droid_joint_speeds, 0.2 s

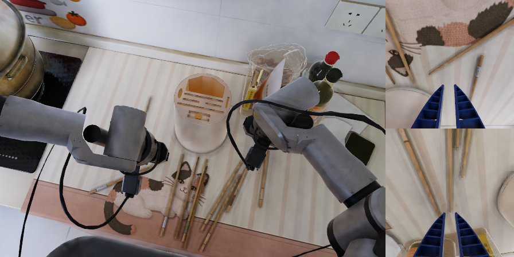R joints -69 -43 60 -71 112 -79 -33, 481 -189 47, 8 -2 -100, 26 97 0, 17. L joints -84 52 -92 -111 -116 -66 3, 372 112 54, 22 1 -98, -2 100 0, 17. Camera 143 -61 875, 37 8 -93, 21 -98 0

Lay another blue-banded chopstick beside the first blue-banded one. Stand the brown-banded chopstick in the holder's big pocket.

[-0.13, -0.06, 0.27, 0.00, -0.22, 0.16, 0.06, 0.84, 0.07, -0.52, 0.08, -0.36, -0.29, -0.47, -0.75, 0.83]
